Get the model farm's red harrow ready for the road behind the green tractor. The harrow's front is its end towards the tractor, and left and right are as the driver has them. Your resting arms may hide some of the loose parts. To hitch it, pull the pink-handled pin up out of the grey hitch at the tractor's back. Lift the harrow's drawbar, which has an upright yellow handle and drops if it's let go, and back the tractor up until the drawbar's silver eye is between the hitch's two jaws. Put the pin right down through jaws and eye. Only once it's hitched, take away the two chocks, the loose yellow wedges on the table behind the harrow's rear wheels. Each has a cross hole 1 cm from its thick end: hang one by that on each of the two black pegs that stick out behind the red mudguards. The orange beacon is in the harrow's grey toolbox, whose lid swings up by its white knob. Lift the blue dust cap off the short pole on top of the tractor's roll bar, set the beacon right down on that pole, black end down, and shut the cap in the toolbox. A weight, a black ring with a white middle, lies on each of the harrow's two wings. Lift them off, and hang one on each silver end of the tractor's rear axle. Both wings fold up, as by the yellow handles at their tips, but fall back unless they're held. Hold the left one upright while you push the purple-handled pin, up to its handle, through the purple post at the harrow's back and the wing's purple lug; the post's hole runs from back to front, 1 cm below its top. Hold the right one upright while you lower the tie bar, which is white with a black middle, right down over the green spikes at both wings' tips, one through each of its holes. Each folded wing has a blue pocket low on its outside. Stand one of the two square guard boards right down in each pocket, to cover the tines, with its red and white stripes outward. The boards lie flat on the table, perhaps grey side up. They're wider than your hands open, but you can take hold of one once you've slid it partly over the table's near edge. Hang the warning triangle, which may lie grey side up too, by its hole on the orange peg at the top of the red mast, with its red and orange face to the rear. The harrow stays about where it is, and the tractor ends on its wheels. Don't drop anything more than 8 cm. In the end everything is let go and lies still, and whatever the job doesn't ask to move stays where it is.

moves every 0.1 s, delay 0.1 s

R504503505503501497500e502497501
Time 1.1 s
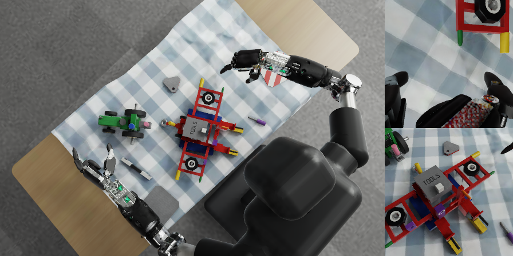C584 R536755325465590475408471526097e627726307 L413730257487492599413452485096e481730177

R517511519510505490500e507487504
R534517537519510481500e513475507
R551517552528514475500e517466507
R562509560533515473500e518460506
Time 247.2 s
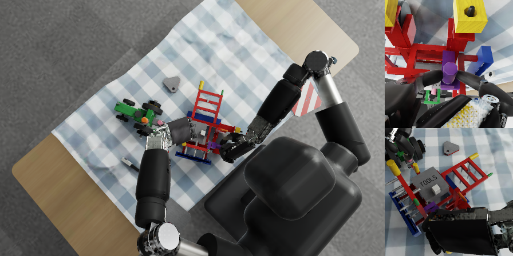C584 R522748259437576514482504402014e587695318 L489726268507600499599493512027e478656204

L489503500509483496500
L489504499508483496500
L490504499508484496500
L490504498508484496505
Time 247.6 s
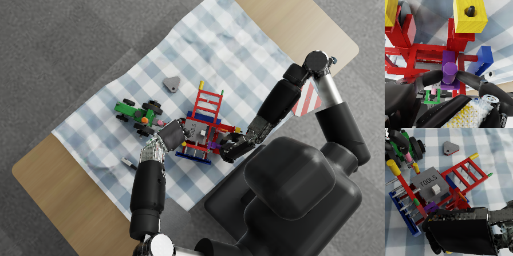C584 R522748259437576514482504402014e587695318 L484727268511598515593485534027e475658197

L490503498508483496505
L489504496508483496505
L488504495509484496500
L487505494509484496500
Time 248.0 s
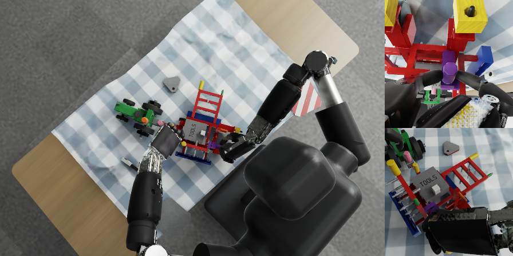C584 R522748259437576514482504402014e587695318 L480729267510595530581475553029e473660190

L487506493508483495500
L486507489508483495505e494513478
L484507487508484496505e495513476
L480509481508483496506
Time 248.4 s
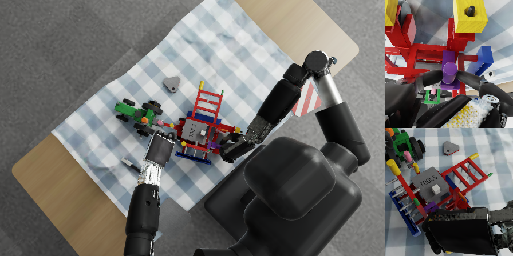C584 R522748259437576514482504402014e587695318 L474731264507590544565463566031e471664182

L479510476508483495505
L478511472507484495506
L478511471506485496506
L484508479504489497505
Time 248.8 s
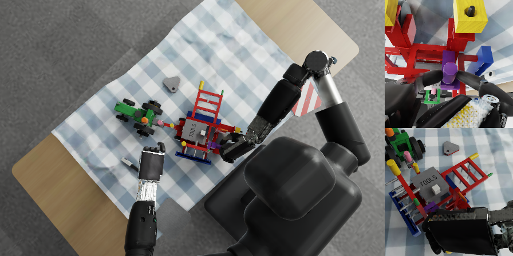C584 R522748259437576514482504402014e587695318 L465734255501584555546451574035e471667173

L484507479504488497505
L480507475506485496505
L485506480504490497500
L485506481504489497505
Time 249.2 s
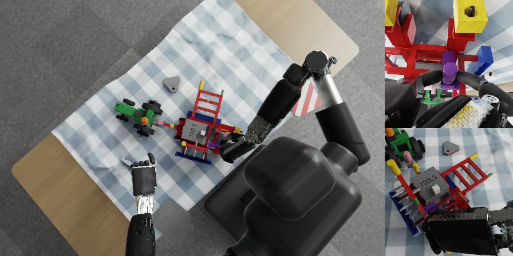C584 R522748259437576514482504402014e587695318 L458737246494580560530444577037e472669166

L480505477506485496505
L486505482503490498500e503507485
L488504485503491498505e503507487
L486505483504488497500
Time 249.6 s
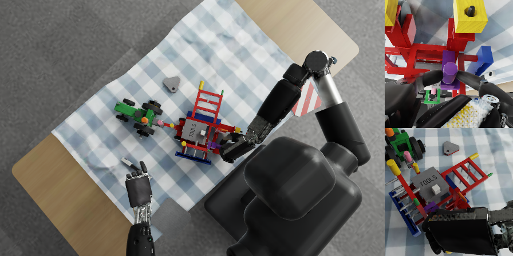C584 R522748259437576514482504402014e587695318 L452738239488576564515438577040e473670161

L485505482503489497500
L492502490502494498500
L493501492502495499500
L493501492502494499500
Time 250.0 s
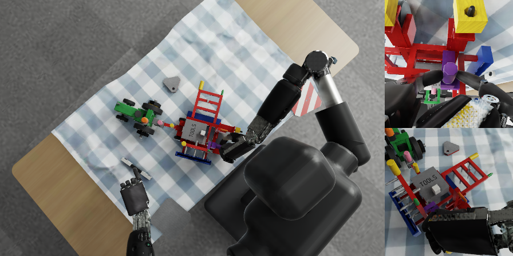C584 R522748259437576514482504402014e587695318 L448739234483574565503434575041e473671158

L492502491501494499500
L494501493501496499500
L495501494502497499500
L496501495502497499500e502505493
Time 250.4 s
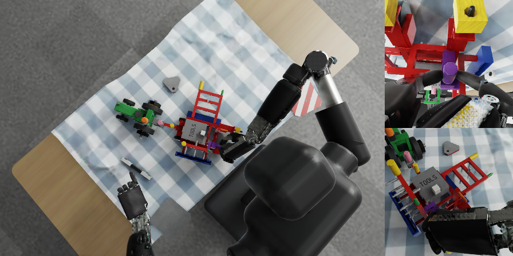C584 R522748259437576514482504402014e587695318 L445740231479572566497432574041e474672157

L496501495501496499500e502505493
L495503492500496499500
L496502494500497500500
L498500497
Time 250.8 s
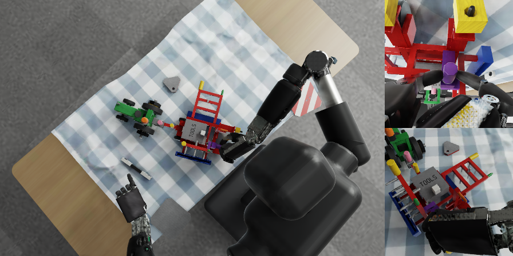C584 R522748259437576514482504402014e587695318 L444740229477572566493431572041e474673155

hold
hold
hold
R500500500500500500521
R500500500500500500521
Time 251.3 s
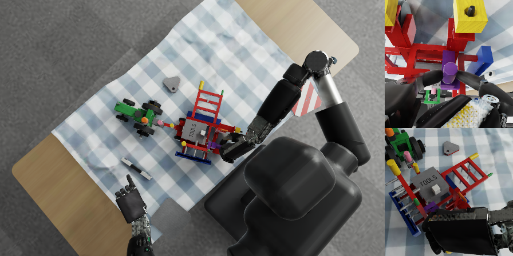C584 R522748259437576514482504402015e587695318 L443740229476572566493431572041e474673155

R500500500500500500513
R503503500500500499505
R503503500
R502502500
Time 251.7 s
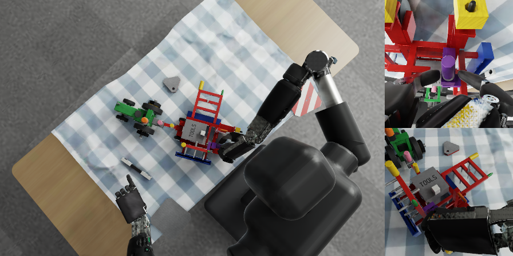C584 R522747259436575514482503402023e587694318 L443740229476572566493431572041e475673155

hold
R502495500
R504489499
R503485499
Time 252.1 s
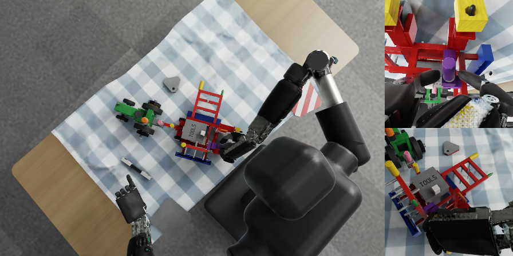C584 R523747259437576514482504402023e588694318 L443740229476572566493431572041e475673155

R502485499
R501490500
R499490501500500500524
R499487502500500500524
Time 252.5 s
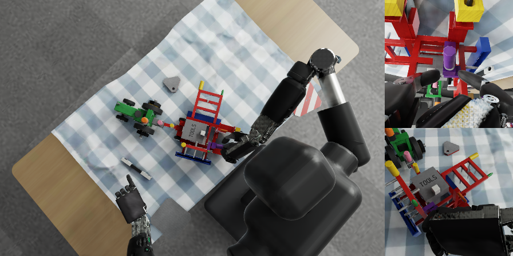C584 R524742259437576514482504402029e590691318 L443740229476572566493431572041e475673155

R498484502500500501514
R498484502500501500505
R498484502
R498484502
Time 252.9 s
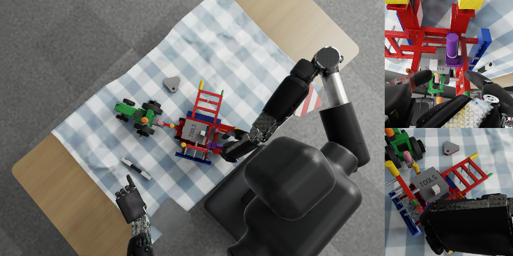C584 R523736260438577515481504402044e592689318 L443740229476572566493431572041e475673155

R498485503
R498488502
R498487502500501501539
R497485503500501501539
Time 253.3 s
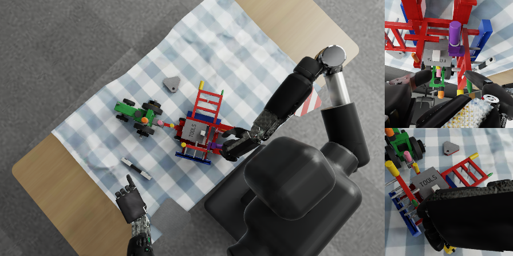C584 R523731261438577515481504402053e593686318 L443740229476572566493431572041e475673155

R497485503500501501521
R497485503500501501505
R496485503
R496484504
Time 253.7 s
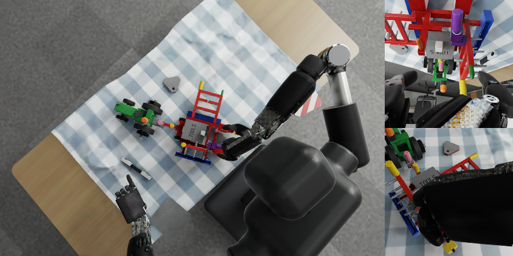C584 R522725262437576516479503402080e594684318 L443740229476572566493431572041e475673155

R497484504500501500500
R497485503
R497490502
R498495501
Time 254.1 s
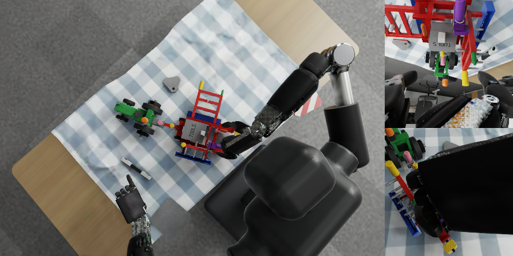C584 R521720263438577516479503402080e595682318 L443740229476572566493431572041e475673155

hold
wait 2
R497500502500502500500e499501500
R490503507499504500500e495503500
R480508513497507500500e490506500
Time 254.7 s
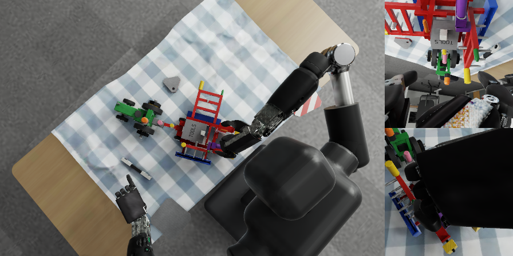C584 R519719264438576518476503403080e595682318 L443740229476572566493431572041e475673155

R471514521496510499500e485509499
R466520527495512498500e482512499
R463525532496515498500e479515498
R463530536497516498500e478517497
